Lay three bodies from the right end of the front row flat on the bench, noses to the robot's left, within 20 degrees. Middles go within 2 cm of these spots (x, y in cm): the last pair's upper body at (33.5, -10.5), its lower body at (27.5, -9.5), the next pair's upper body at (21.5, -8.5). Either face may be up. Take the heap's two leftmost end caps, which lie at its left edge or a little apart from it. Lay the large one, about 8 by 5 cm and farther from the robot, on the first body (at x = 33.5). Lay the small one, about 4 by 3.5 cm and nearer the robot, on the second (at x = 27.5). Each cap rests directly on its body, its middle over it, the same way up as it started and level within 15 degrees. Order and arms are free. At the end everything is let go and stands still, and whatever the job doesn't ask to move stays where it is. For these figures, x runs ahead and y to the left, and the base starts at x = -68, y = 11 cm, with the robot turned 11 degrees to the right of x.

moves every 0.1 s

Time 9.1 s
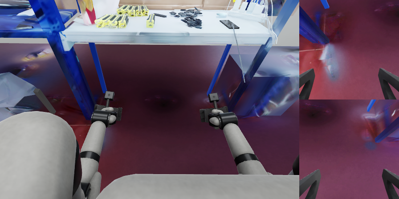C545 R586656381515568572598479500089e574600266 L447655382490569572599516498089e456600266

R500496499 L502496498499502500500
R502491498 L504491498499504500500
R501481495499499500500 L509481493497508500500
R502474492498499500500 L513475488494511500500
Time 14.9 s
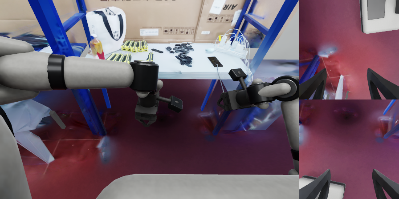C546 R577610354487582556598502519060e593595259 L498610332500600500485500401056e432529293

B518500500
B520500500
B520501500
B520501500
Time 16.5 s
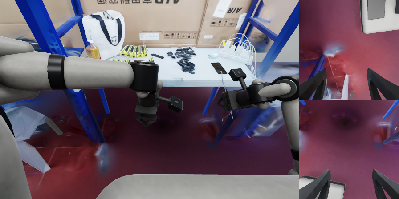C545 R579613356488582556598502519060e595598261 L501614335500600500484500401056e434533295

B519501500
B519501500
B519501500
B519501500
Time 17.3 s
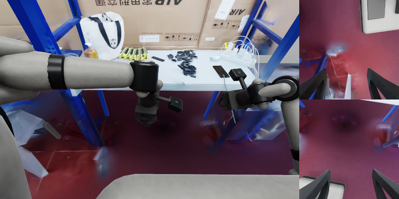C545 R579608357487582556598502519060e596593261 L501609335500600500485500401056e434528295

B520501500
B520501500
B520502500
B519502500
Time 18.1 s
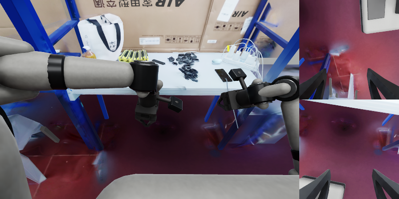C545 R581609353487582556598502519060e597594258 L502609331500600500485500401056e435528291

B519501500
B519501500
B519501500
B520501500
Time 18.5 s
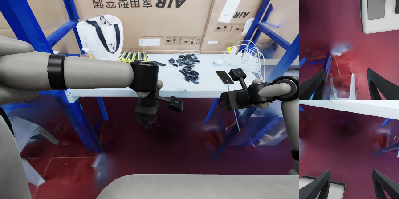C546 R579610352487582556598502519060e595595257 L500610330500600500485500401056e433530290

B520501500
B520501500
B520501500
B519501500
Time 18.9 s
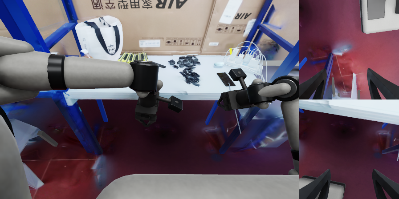C546 R576610355487582556598502520060e593594260 L498610333500600500485500401056e431529293

B519501500
B519501500
B519501500
B519501500
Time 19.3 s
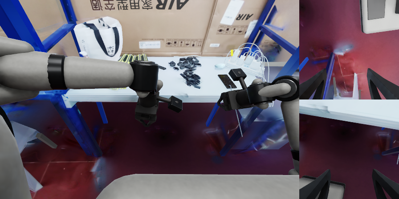C546 R575607357487582556598502519060e591592262 L496607335500600500485500401056e429527295

B519501500
B519501500
B519501500
B520501500
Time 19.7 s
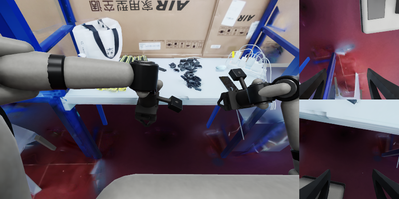C545 R577610354487582556598502520060e594595259 L499611331500600500486500401056e432530290

B520501500
B520502500
B520502500
B519502500
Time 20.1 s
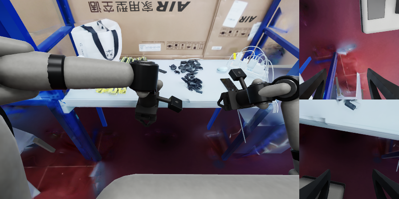C546 R577609353487582556598502520060e594594258 L499610331500600500485500401056e432529291

B519501500
B519501500
B519501500
B519501500
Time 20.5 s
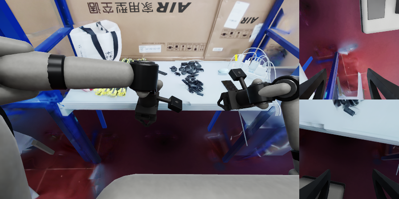C547 R580612352487582556598502520060e597597257 L501612329500600500486500401056e435531288

B519501500
B519501500
B519501500
B520501500
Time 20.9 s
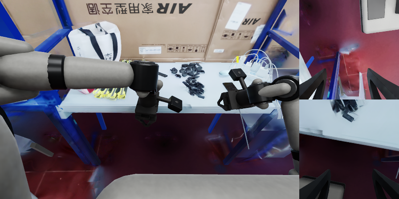C546 R580610355487582556598502520060e597595260 L501610332500600500486500401056e435529292

B520501500
B520501500
B520501500
B519501500
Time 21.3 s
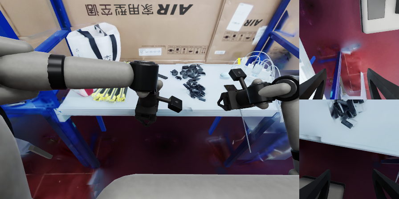C546 R582611351487582556598502520060e599596256 L504612329500600500485500401056e437531289

B519501500
B519501501
B519501500
B519501500
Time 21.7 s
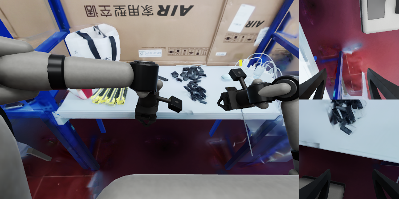C546 R577610352488582556598502518060e592595256 L498611331500600500484500401056e431530292

B519501500
B519501500
B519501500
B520501500
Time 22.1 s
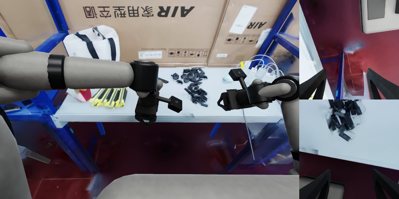C546 R579611353487582556598502519060e595596257 L501612331500600500485500401056e434531291

B520501500
B520502500
B520502500
B519502500
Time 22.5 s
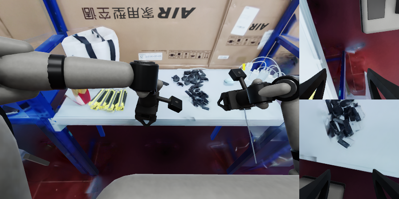C546 R577610355487582556598502519060e594595260 L499611333500600500485500401056e432530293

B519501500
B519501500
B519501500
B519501500
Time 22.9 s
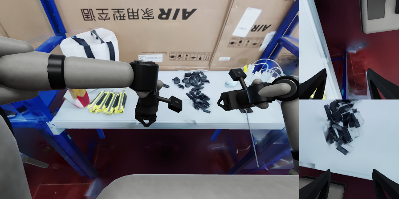C546 R578610354486582556598502521060e596595258 L499611330500600500487500401056e433530289

B519501500
B519501500
B519501500
B520501500
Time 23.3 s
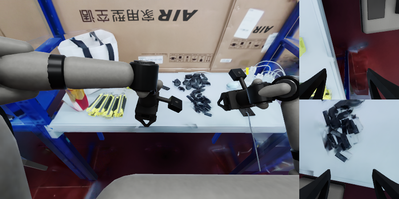C546 R576614354487582556598502519060e593599259 L498614332500600500485500401056e431534292

B520501500
B520501500
B520501500
B519501500
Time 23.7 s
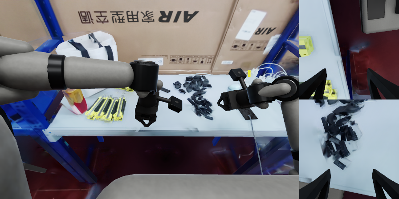C546 R578607353488582556598502519060e594592258 L499608331500600500485500401056e433527292

B519501500
B519501500
B519501500
B519501500
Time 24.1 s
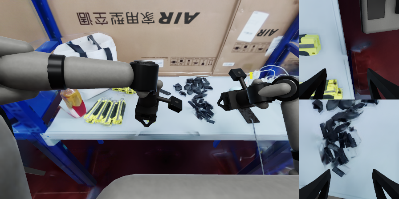C546 R581609355487582556598502519060e597594260 L502610333500600500485500401056e435529293

B519501500
B519501500
B519501500
B520501500
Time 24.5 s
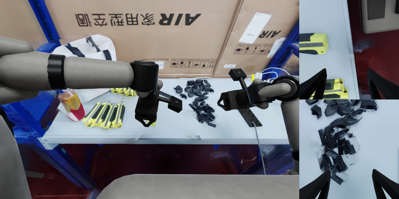C546 R579612353488582556598502518060e595597258 L500612332500600500484500401056e433531293

B520501500
B520502500
B519502500
B519502500
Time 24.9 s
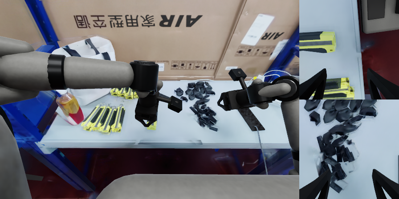C545 R574610353488582556598502519060e590595258 L495610331500600500485500401056e429529291

B519501500
B519501500
B520501500
B520501500
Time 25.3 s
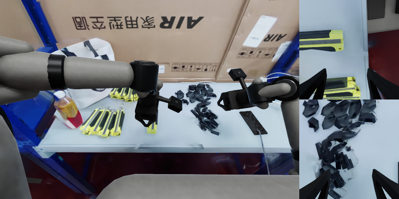C546 R581605353488582556598502518060e596590257 L502606332500600500484500401056e435525293

B520501500
B519501500
B519501500
B519501500
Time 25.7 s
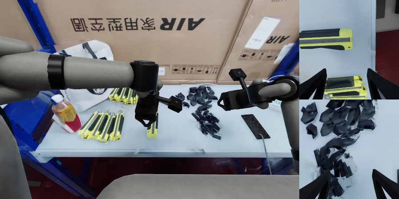C546 R578610355487582556598502520060e595595260 L500610333500600500485500401056e433529293

B519501500
B519501500
B519501500
B519501500
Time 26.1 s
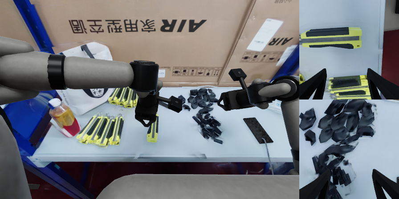C545 R578609359487582556598502520060e595594264 L499610336500600500486500401056e433529296

B519501500
B520501500
B520501500
B520501500
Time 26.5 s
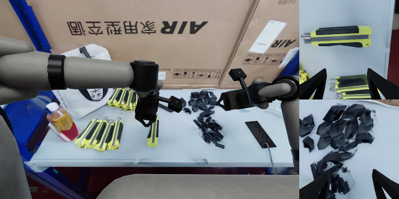C546 R579612355487582556598502520060e596597259 L500612332500600500485500401056e434531292

B520501500
B519501500
B514501500
B509501500
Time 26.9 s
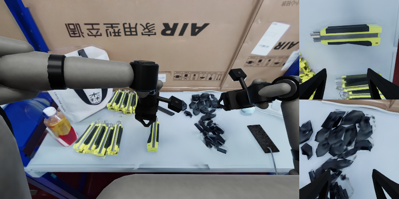C546 R578609357487582556598502519060e595594261 L499610335500600500485500401056e433529295

hold
hold
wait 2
L500499500500510500500
L500499500500520500500
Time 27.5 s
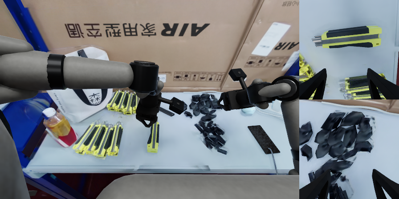C546 R578609356487582556598502519060e595594261 L501610334501600499474499403056e433528294

L497498501501531501500
L494497503501538501500
L494498502501543501500
L493498503501544501500
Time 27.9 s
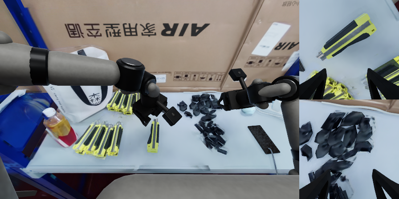C546 R578609356487582556598502519060e595594261 L502610333502600500426501433056e430522290

L493499502500544501500
L495499502500544501500
L497498504501540501500
L499500502501536500500
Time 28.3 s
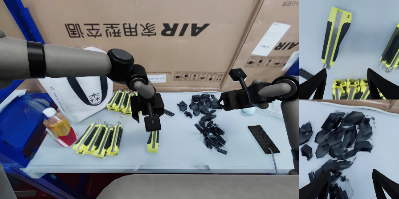C546 R578609356487582556598502519060e595594261 L498610334499600499401499487056e431522291

L507502501500527499500
L509505502500519499500
L514512501500510499500
L515515501499503499500
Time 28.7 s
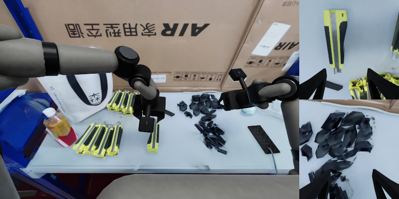C546 R578609356487582556598502519060e595594261 L501613334500600500401500511056e434524294

L514515501
L510512502
L507510502
L505509502
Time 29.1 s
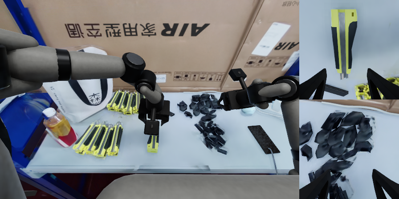C546 R578609356487582556598502519060e595594261 L505617335500600499401500511056e436528297

L504508501
L505508501
L505506501
L503506500
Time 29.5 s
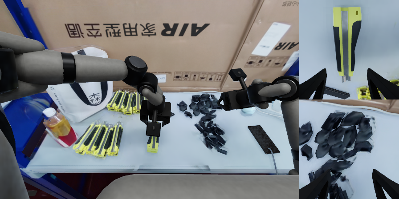C546 R578609356487582556598502519060e595594261 L506619335500600499401500511056e437530298

L502506500
L501505500
L501503500
L501502500
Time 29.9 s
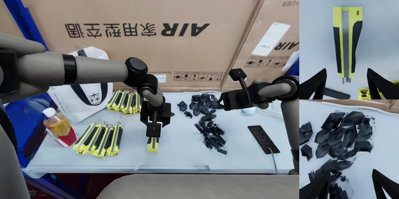C546 R578609356487582556598502519060e595594261 L506620335500600499401500511056e437531298

hold
hold
hold
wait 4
L500502500
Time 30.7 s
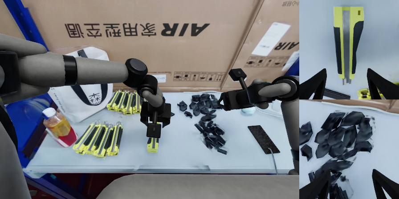C546 R578609356487582556598502519060e595594261 L506621335500600499401500511056e438532298

L500506500
L500515500500499500495
L501520499500499500495
L501516498
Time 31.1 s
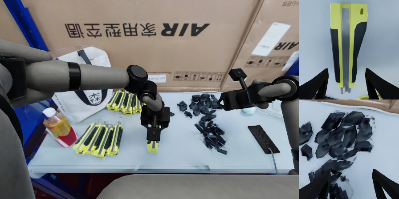C546 R578609356487582556598502519060e595594261 L506627335500600499400500510051e438535299

L502512498
L501510501
L500510500
L500508499
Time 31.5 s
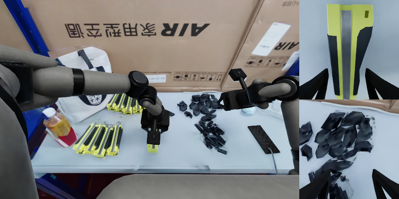C546 R578609356487582556598502519060e595594261 L506632335500600499400500510051e439538300

L501507500
L501505500
L501505499
L500505500
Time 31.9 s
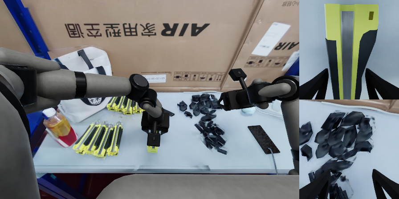C546 R578609356487582556598502519060e595594261 L506635335500600499400500510051e440540300

L500504500
hold
hold
hold
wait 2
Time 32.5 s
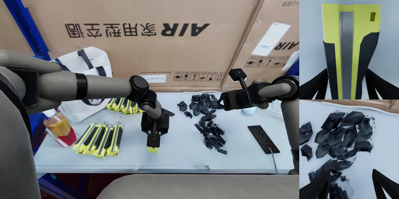C546 R578609356487582556598502519060e595594261 L506636335500600499400500510051e440540300

L501499500500500500460
L501499501500500500460
L500499500500500500462
L499499500500500500469
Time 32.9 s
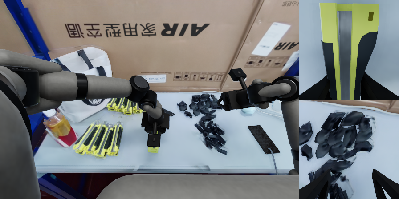C546 R578609356487582556598502519060e595594261 L507636335500600499400500510032e440540300

L500499500500500500469
L500499500500500500469
L499495500
L499492500
L501486500500498500490
L502481500500496500490
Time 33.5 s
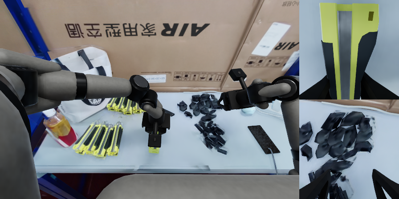C546 R578609356487582556598502519060e595594261 L508634334501600498400501508032e439540300

L502482501501490501490
L502486501501486501490
L504491499500482500490
L504495497500481500490
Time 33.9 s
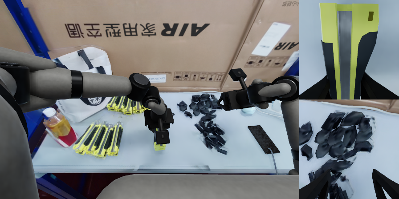C546 R578609356487582556598502519060e595594261 L510630335501600500401501487032e438538299

L505497496500480501490
L505498494499480501490
L506498494498480500490
L506498494499480500490
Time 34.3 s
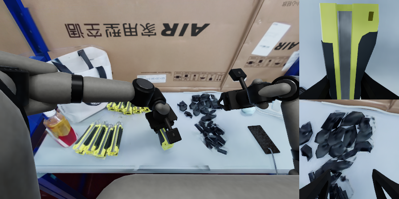C546 R578609356487582556598502519060e595594261 L512629335501600501409501458032e437539298

L506499494499480500490
L507499493498481500490
L507498494498481500490
L510497493499481500490
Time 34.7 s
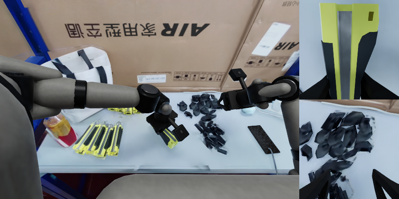C546 R578609356487582556598502519060e595594261 L513630334500600502425501434032e438542299

L511497493499481500490
L510498492499481499490
L510499492498481499490
L510498493498481499490
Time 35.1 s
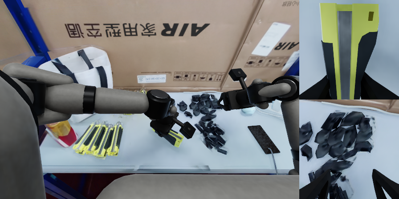C546 R578609356487582556598502519060e595594261 L515630332499600500447500415032e441547300

L512497495499481499490
L513495496500481499490
L513496495500481499490
L513496495500481498490
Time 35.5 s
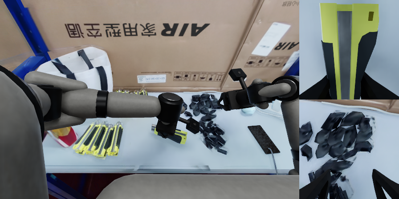C546 R578609356487582556598502519060e595594261 L517630332498600501474500404032e446553302

L511500496500482498490
L510504496499483499490
L508506496499488499490
L506506498500493499490
